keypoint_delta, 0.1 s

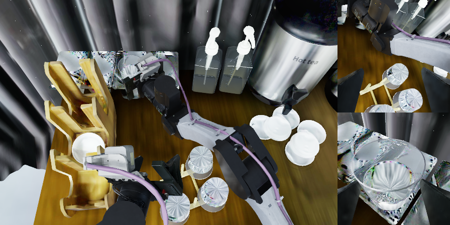R -112 676 547, -60 -1 80, 80 -1 60, 87. L -26 527 197, 21 15 97, 90 -42 -13, 87. Camera 812, 0 86 51, 100 0 0

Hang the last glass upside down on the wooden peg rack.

R495503504497500498504501503 L500500500504498499496502501
